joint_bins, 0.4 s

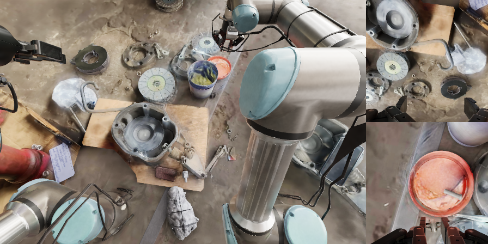R joints 91 -53 73 -112 -90 9, 729 -157 76, 2 1 -100, 13 99 1, 26. L joints 73 -126 113 -105 -82 -16, 377 364 397, 48 0 -88, -2 100 -1, 88. Camera 78 5 744, 37 4 -93, 3 -100 -3

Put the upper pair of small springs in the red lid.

128 133 135 117 128 132 0 128 128 128 128 128 128 255
